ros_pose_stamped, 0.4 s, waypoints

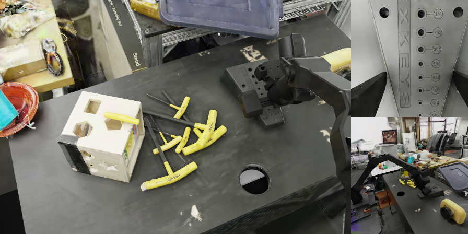R 491 -187 28, 37 -4 -93, -12 -99 0, 75. Camera 95 264 783, 51 -24 -83, -42 -91 0
pose: {position: {x: 0.4908, y: -0.1866, z: 0.0277}, orientation: {x: 0.980, y: -0.059, z: 0.188, w: 0.011}}
gripper: {position: 0.0752}

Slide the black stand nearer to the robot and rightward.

pose: {position: {x: 0.4858, y: -0.1926, z: 0.0286}, orientation: {x: 0.980, y: -0.056, z: 0.189, w: 0.011}}
gripper: {position: 0.0357}
